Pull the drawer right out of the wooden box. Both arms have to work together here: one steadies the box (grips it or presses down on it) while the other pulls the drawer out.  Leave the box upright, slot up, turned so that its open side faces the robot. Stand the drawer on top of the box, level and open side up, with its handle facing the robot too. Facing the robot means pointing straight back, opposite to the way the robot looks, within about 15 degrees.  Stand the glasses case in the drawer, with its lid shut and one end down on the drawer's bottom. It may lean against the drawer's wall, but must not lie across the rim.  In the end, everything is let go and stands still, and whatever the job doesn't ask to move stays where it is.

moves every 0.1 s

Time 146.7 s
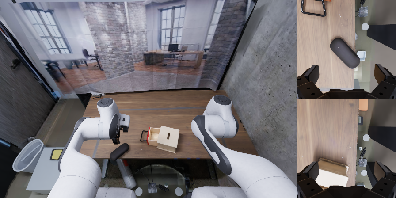C548 R577694346501600504502504400085e574612226 L449697346501600501499501400085e449611227

R498501501500498500494 L503502502500503500466
R496503503500497500494 L505504504500506500466
R491507506500492500495 L512509510501513500469
R486511510500487500500 L519514515501519500484
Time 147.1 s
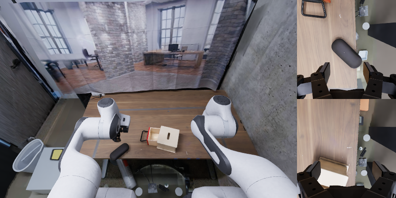C548 R576694347501600504505504400079e575612227 L450697347501600503493503400052e449611228

R480517513499483500500 L525520519500523500500
R477522516498480500500 L528525521499526500500
R476525517498478500500 L528527522499527500500
R476526517498478500500 L528527523499527500500
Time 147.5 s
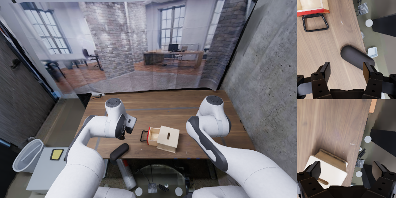C548 R570698351501600505523504403079e577610231 L458702353502600504468504405051e447609234

R476525517498478500500 L527526524499527499500
R476524517498478500500 L526524524499527499500
R476523518498478500500 L526523525499527499500
R476522518498478500500 L527523525499527499500
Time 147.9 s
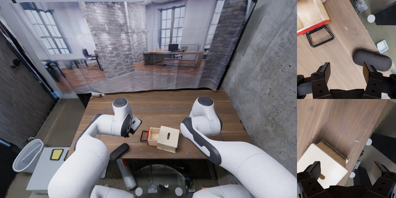C548 R563704354501600504541504409079e578607238 L464707358503600504446505416051e446606242

R476522519498478500500 L527524525498527499500
R476523519498478501500 L528524525498527499500
R477524519498478501500 L528526525498527499500
R477524519498478501500 L528526525499527499500
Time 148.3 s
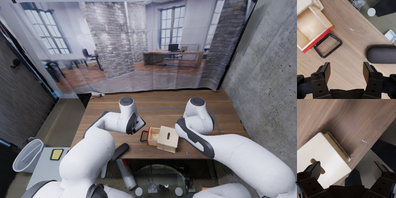C548 R556711359500600504562503421079e578605247 L472713365504600504423505437051e446604254

R477525518497478500500 L528528524499527498500
R477526518497478500500 L528529523498527498500
R478527518498478501500 L527530522498527498500
R479528518498478501500 L526531522498526498500
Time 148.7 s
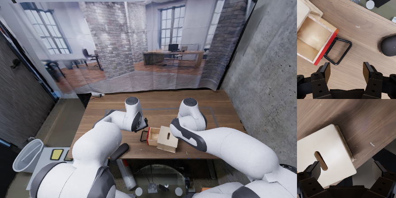C548 R549717363500600503577502436079e576604257 L479720370505600502408506461051e449604265

R481530516498478501500 L525532522498526498500
R482531515498478501500 L524534521499526498500
R484531514498479500500 L522534519499526498500
R486530513498481500500 L520533517499523498500
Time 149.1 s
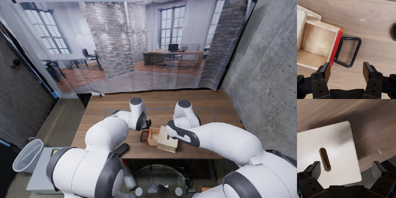C548 R544725366500600502589501454079e574604266 L484728375506600501401507487051e453605275

R489525511498485501500 L516528514498519498500
R492520509498487501500 L513524512498516498500
R494516508499490501500 L511521510499513498500
R495513507499491501500 L510518509499511498500
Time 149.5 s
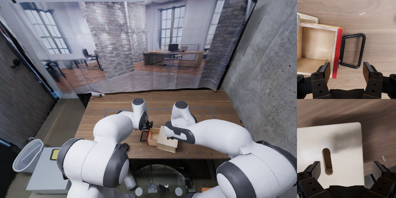C548 R542730368500600501594500465079e572604272 L487734378507600498400507503051e456606282

R495511506499493501500 L510517508499510499500
R495510505499493501500 L510516507499509499500
R496509505499495501500 L509513506500506499500
R496509504499495501500 L509513506500506498500
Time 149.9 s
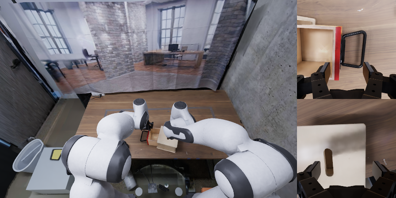C548 R541732368500600501595500470079e571604274 L488737379507600498401507511051e457607285

R497509504499495501500 L510514505499506498500
R497509504500496501500 L509513505499506498500
R497508504500497501500 L509512505499505499500
R498507503 L508510504500503499500
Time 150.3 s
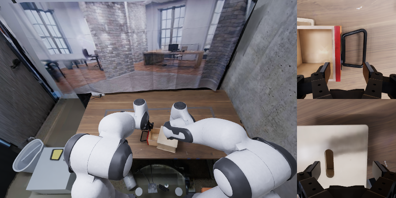C548 R541733369500600501596500471079e571604275 L488738379507600497401507515051e458608287

R498506503 L508508504
R499505502 L507507503
R499505502 L507506502
R499505502 L506506502
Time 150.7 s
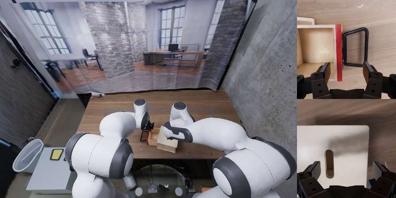C548 R540733369500600502596500473079e571605276 L489739380507600498402508517051e458608288

R498504502 L504505502
R498502501 L502503501
hold
hold
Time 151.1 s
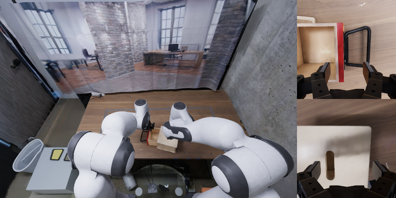C548 R540735369499600501596501473079e570605277 L490741380508600497402508517051e459609289

hold
hold
hold
hold
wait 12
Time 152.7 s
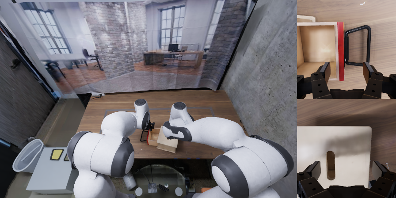C548 R540735370499600501596501473079e570605277 L490740381508600498402508517051e459609289

L499500498
L499501498
L499501498
R501501497 L500503497
R502502495 L501505495
R502503495 L502505496
R503504493 L503506496
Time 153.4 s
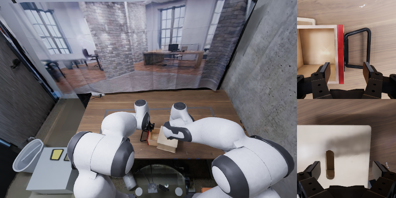C548 R540735369499600501596501473079e570605277 L490741379508600497402508517051e459609289

R503504493 L505506497
R503504493 L506507497
R503505493 L506508497
R503505494 L507509497
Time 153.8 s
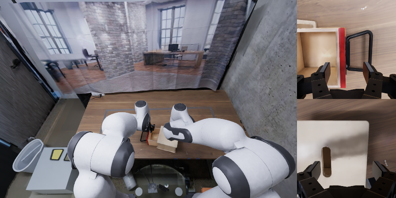C548 R541736367500600500596500473079e570605276 L491743378508600496402509517051e459609289

R500500500500500500500 L500500500500500500500
R500500500 L500500500
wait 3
R500497501 L500501501
R500494501 L501502500
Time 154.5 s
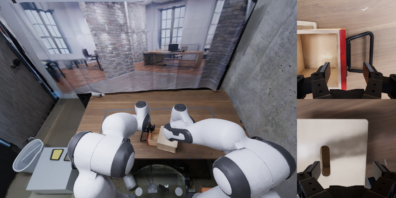C548 R541736366500600500596500473079e571605276 L491743377508600496402509517051e459609289

R500492501 L502504500
R500490500 L502507499
R501495499 L503508499
R501501499 L504510499
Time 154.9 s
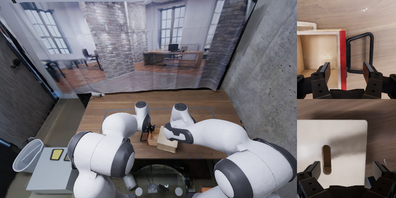C548 R541734367499600500596501473079e571604274 L491743377508600496402509517051e459609289

R501504499 L505510500
R501508498 L505511501
R502510498 L506512501
R502511498 L506512502
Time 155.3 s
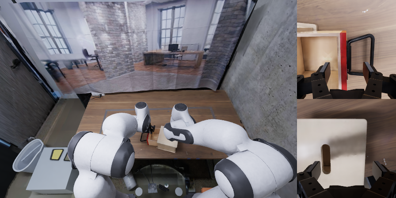C548 R541734366499600500596501473079e571604274 L491744376508600496402509517051e459609289

R502513499 L506513502
R502515501 L507514502
R501514502 L507514503
R501514503 L507515503
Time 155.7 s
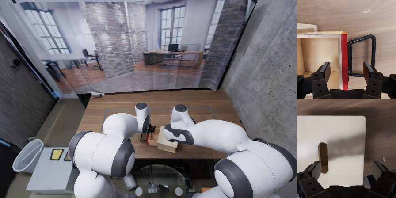C548 R542736365500600499596500473079e571604274 L492745376508600496402509517051e460609290

R501514504501500500500 L507516503
R501514504 L507517503
R501515504 L506517503
R501516504 L506517503
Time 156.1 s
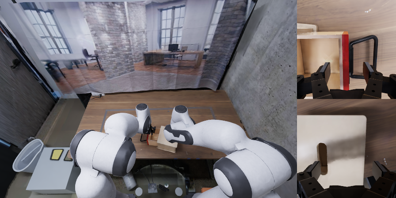C548 R542737365499600500596500473079e571604275 L492747375508600496402509517051e460609291

R501518504 L506517503
R500517504 L506515503
R500517504 L505515503
R500518504 L505515503
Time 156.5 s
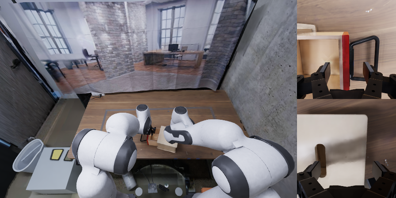C548 R542740365500600500596500473079e570605277 L492749375508600496402509517051e461610292

R500516504 L505514503
R500517504 L505514503
R500517504 L505514504
R500515504 L505513504
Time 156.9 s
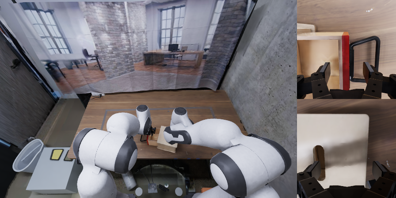C548 R542742365500600500596500473079e570605279 L492750375508600496402509517051e461610293

R500513504 L505512504
R500510504 L505511504
R500509504 L505510504
R500508504 L505509503
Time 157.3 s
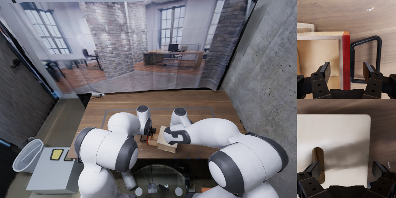C548 R542744365500600500596501473079e569606280 L493752375508600496402509517051e462611294

R501506503 L504506503
R500500500 L500500500
R500500500 L500500500
hold
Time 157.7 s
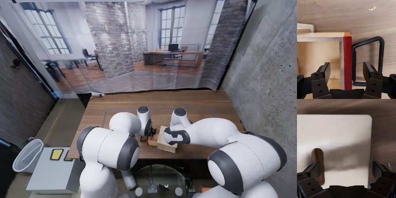C548 R542744365499600501596501473079e569606281 L493754375508600496402508517051e463612295

hold
R500500500500500500460 L500498500500500500460
R500500500500500500460 L500498500500500500460
R501500500500500500460 L500498500500500500460
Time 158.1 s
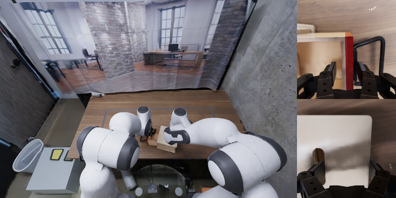C548 R541744366499600501596501473066e569606281 L493754375508600496402508517026e463612295

R502502498499500500460 L500498500500500500467
R502502498499500499460 L500498500500500500482
R502502498499500499460 L500498499500500500485
R502502498 L500498499500500500485
R502501498 L500498499500500500485
R502502498 L496497500500500502490
R502502498 L493496502501500503490
R502502498 L484494505502499505490
